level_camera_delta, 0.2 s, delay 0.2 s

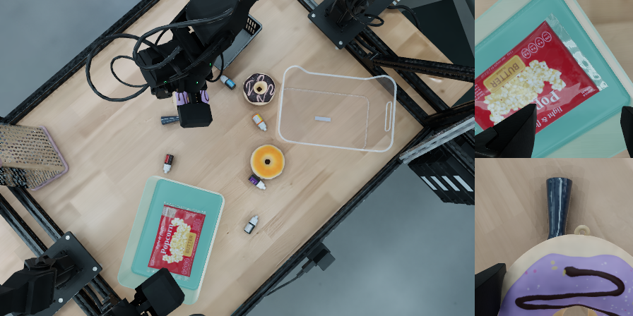R -118 612 184, -35 91 -20, -21 13 97, 69. L -166 526 -216, 9 100 -2, -80 6 -60, 41. Camera 699, 1 100 8, 100 -1 0

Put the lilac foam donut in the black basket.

R503479506501509497460 L500500500500500500501
